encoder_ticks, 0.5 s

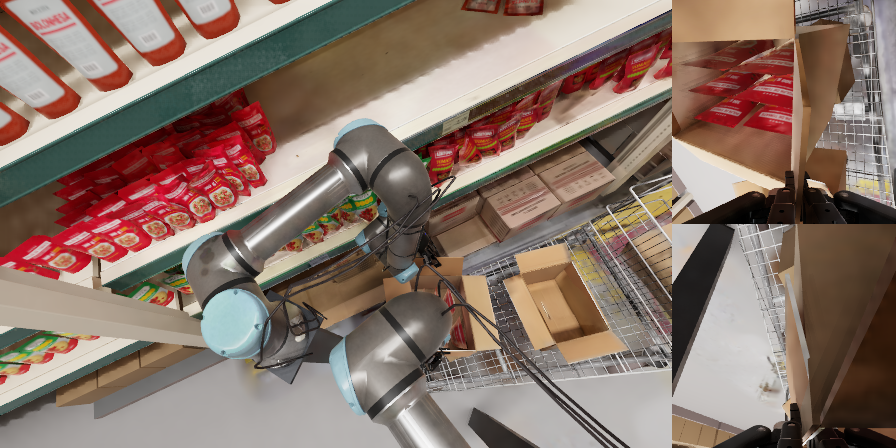R joints 155 4 89 -144 -128 142, 175 -38 -465, 34 -71 -62, 90 44 -1, 6. L joints 64 -1 100 -199 -127 26, 436 93 -390, -14 -61 -78, 80 40 -45, 4. Camera 79 26 771, 27 37 -89, 45 -86 -23
3808,2090,3065,405,595,3662,6,2774,2042,3182,-221,598,2349,4

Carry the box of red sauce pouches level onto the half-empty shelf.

3798,2071,3101,364,580,3621,0,2788,2027,3201,-238,592,2332,0
